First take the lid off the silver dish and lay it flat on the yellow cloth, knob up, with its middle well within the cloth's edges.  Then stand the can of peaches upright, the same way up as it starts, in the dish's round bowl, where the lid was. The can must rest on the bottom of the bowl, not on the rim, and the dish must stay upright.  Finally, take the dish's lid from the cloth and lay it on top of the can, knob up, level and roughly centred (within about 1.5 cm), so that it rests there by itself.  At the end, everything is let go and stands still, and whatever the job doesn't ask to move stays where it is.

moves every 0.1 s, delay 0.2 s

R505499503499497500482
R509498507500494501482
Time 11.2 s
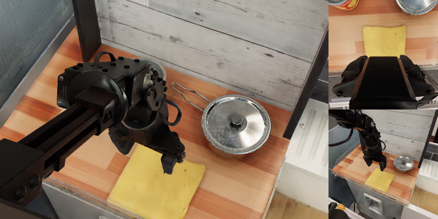C558 R492636320508599507412504548050

R522498515498490503490
R534499520497487504500
R542501524497486504500
R545502525496485504500
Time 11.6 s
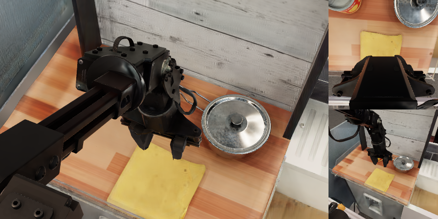C558 R498635324507600505406505534032

R543507525497488504500
R540512524498490504500
R529517517499494503500
R517521510500498502500
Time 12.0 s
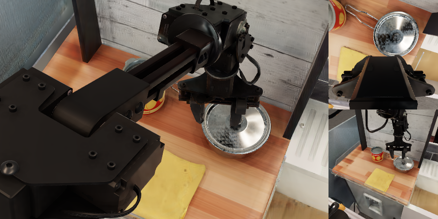C558 R515635334504600500401504512032

R507517505
R502511503
R500504503
R500501502
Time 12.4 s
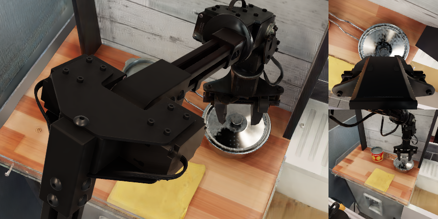C558 R521642337501600497400502508032

R500501502
R499501502
hold
hold
hold
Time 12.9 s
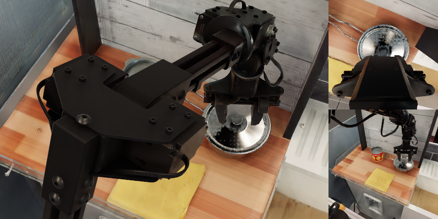C558 R522643337502600498400502508032

hold
hold
R500505502
R501511503
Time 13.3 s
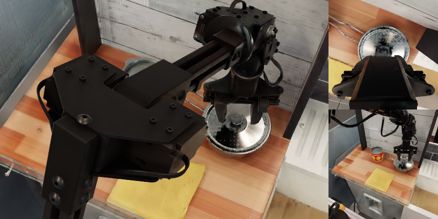C558 R521643338501600499400501508032

R500513501
R500512501
R500509500
R499507500
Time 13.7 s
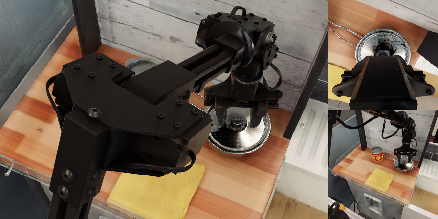C558 R522646339501600499400501508032

R499503499500500501467
R499501499500500500467
R499501499499500500481
R499502499499500500485
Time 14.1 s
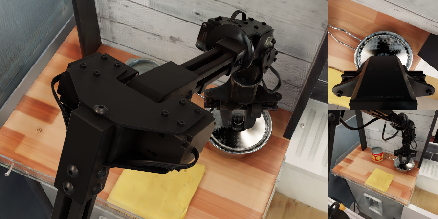C558 R522648339501600500400501508017

R499501499499500500485
R500501498499500500485
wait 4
R500494501
R501488502
R496479499
R490472495
R476476487
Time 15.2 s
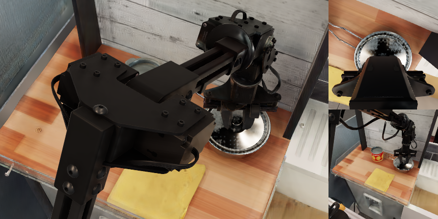C558 R522648338500600498400500508016

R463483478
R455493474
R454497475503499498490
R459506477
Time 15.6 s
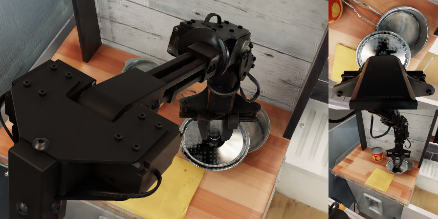C558 R511642330499600496400499508008

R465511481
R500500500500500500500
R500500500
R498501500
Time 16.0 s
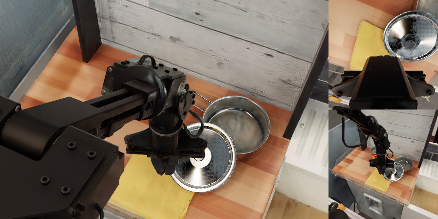C558 R497646321500600497400500508000

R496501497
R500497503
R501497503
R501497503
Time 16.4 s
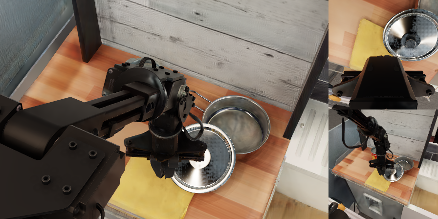C558 R497646320499600496400499508000

R504493505505500492532
R507490506508500486532
R516486508511498481523
R525484511513498477505
R522492509510499484500
R515501507505499493500
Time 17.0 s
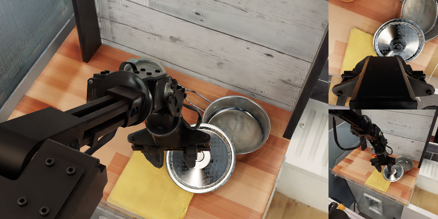C558 R502643323520598509402519510031

R509506502501500497500
R504507500
R502505499
R502502498
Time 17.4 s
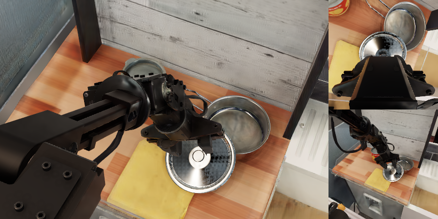C558 R506642326531594518405529510031

R502501499
R502500499
hold
R502500499
R501501499
hold
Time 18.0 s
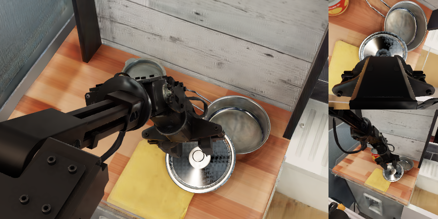C558 R507643326531594517405529511031

hold
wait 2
R503505501502499503500
R507510501504499506500
R506514499503500506500
